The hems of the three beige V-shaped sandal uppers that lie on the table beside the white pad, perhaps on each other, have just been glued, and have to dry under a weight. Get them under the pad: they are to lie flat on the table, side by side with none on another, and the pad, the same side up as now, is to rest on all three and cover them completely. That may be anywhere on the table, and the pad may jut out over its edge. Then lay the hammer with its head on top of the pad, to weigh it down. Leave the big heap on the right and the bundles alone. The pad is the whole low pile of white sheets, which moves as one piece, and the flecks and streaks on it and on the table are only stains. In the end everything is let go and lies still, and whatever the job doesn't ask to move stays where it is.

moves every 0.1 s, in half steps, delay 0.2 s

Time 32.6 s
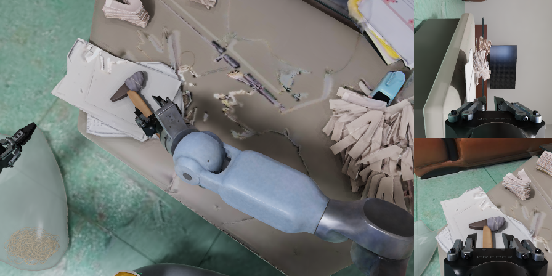C574 R461790355457567561581499558045e574728267 L395807346566498575500400497016e375731249

hold
hold
hold
hold
hold
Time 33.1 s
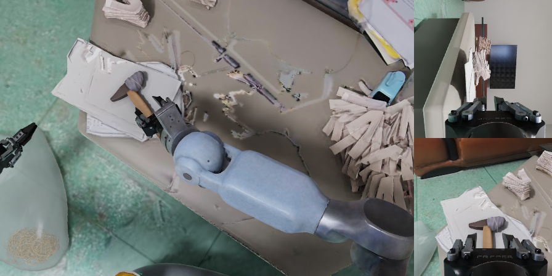C574 R462790355458567561581499558045e575728267 L395807346566498575500400497016e375731249

hold
hold
hold
hold
hold
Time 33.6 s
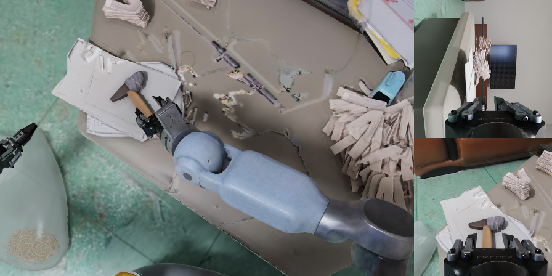C574 R462790355458567561581499558045e575728267 L395807346566498575500400497016e375731249

hold
hold
hold
hold
hold
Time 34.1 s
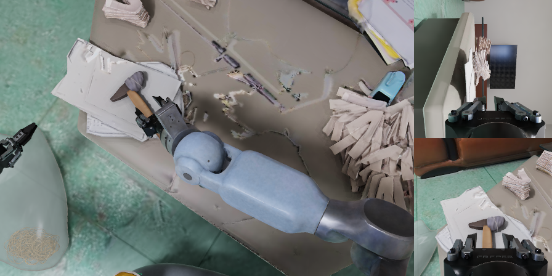C574 R462790355458567561581499558045e575728267 L395807346566498575500400497016e375731249

done
